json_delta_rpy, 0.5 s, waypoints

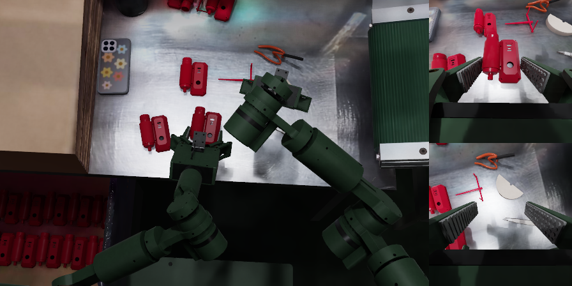R 550 -143 103, 37 -10 -93, -25 -97 0, 84. L 472 18 47, 67 -6 -74, -9 -100 0, 69. Camera 68 -27 1157, 33 2 -95, 5 -100 0

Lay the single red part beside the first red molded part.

{"right": {"position": {"x": -4.4, "y": -12.4, "z": -2.2}, "rotation": {"roll": 0.1, "pitch": -0.4, "yaw": 1.4}, "grip": 1.00}, "left": {"position": {"x": -2.0, "y": 9.5, "z": -13.4}, "rotation": {"roll": 0.1, "pitch": 0.3, "yaw": 4.2}, "grip": 0.73}}
